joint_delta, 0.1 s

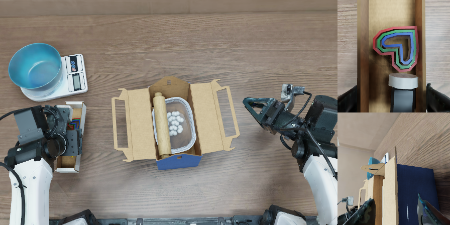R joints -15 69 32 -1 -59 40, 313 -191 191, 63 72 -29, 3 -40 -91, 36. L joints 19 67 42 -42 9 18, 255 309 115, 43 -2 -90, -2 -100 1, 54. Camera 26 22 900, 36 0 -93, -2 -100 -1

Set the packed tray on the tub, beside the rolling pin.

R499505503493492496499 L476481593413490473496
